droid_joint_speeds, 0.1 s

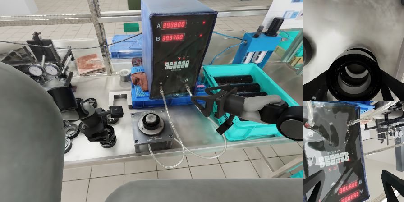R joints -79 69 -112 -116 -106 30 -1, 434 -109 220, 71 64 -29, -64 76 12, 79. L joints -51 75 -73 -116 19 32 -38, 395 242 55, 7 -24 -97, -96 -26 -1, 67. Torso joints 709. Base. Camera 66 62 564, 70 -1 -71, -1 -100 0

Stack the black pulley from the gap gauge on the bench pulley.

[0.00, 0.00, 0.00, 0.00, 0.00, 0.00, 0.00, 0.11, 0.09, -0.06, -0.02, 0.08, -0.03, -0.03, 0.05, 0.38, 0.000, 0.000, 0.000, 0.00]
